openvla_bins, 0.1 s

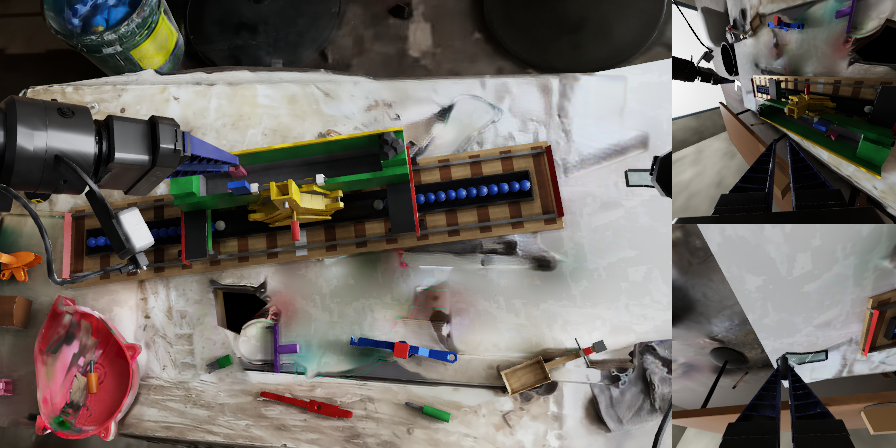R 423 -55 771, 23 0 97, -95 -20 23, 12. L -124 -67 726, 80 8 59, -59 28 76, 19. Camera 855, -17 -26 -95

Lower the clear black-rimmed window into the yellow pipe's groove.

119 131 124 123 127 131 0 128 128 128 128 128 128 47
